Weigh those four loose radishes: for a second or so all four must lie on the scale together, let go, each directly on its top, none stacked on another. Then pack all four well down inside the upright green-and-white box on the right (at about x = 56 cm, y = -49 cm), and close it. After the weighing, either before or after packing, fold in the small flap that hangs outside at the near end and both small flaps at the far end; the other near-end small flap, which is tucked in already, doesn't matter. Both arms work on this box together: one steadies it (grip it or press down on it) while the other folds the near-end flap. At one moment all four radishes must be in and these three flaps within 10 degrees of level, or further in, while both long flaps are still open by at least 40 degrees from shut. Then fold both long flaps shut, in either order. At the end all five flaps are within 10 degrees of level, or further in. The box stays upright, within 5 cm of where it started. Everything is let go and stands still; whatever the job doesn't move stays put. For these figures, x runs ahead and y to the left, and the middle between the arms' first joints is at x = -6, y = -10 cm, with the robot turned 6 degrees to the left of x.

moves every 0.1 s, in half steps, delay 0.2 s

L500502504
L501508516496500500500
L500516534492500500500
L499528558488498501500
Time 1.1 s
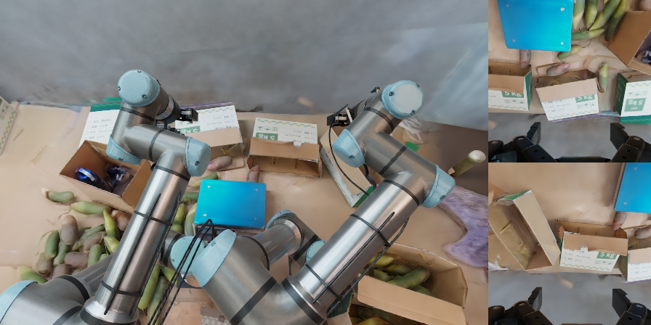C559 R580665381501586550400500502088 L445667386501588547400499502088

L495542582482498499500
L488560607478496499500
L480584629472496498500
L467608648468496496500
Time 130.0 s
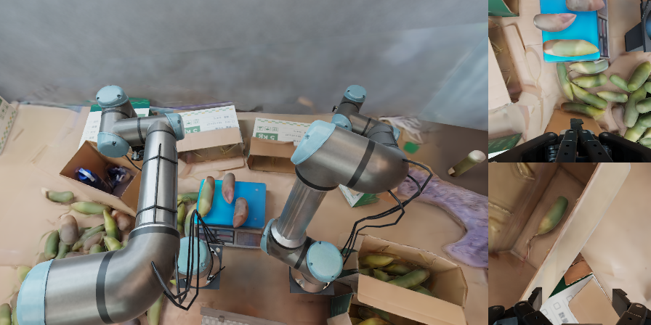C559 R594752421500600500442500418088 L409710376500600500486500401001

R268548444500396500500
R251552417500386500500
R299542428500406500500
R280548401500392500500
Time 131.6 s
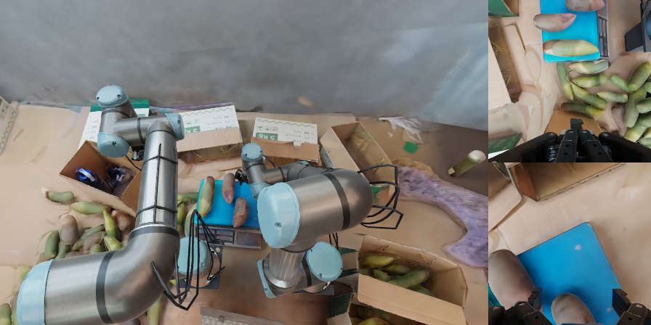C559 R503773367500600500591500458088 L409710376500600500486500401001

R462518404500448500500
R478512437500466500500
R488508465500480500500
R495504482500490500500
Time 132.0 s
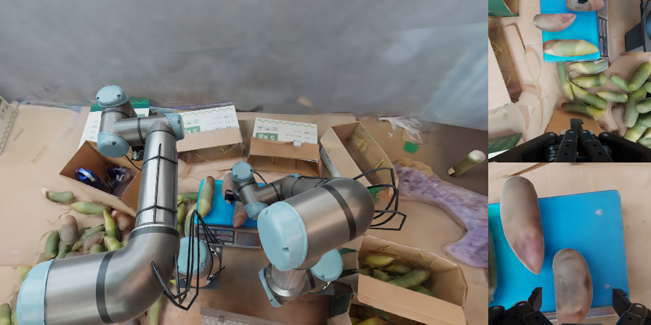C559 R496775352500600500599500485088 L409710376500600500486500401001

R497502490
R500502496
hold
hold
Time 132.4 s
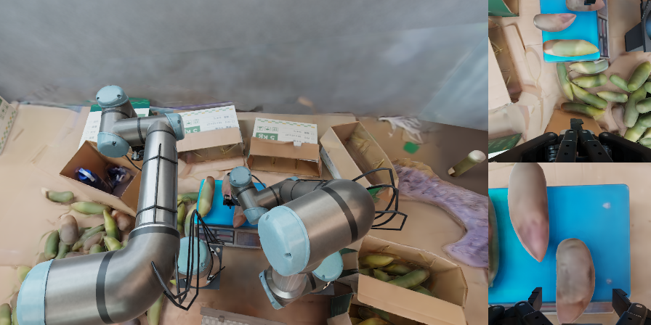C559 R495776350500600500599500489088 L409710376500600500486500401001

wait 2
R500512500
R500524500
R500536500
R500536500
R500534500
R500530500
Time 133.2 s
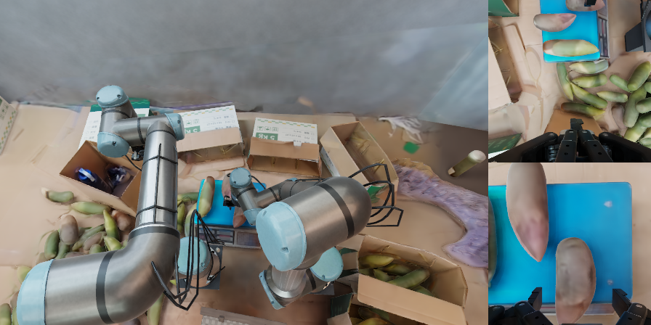C559 R495779350500600500599500489088 L409710376500600500486500401001

R500528500
R500528500
R500528500
R500528500
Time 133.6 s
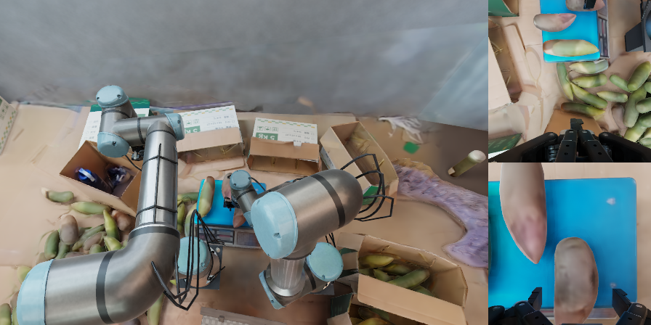C559 R495782350500600500599500489088 L409710376500600500486500401001

R500526500
R500526500
R500526500
R500528500
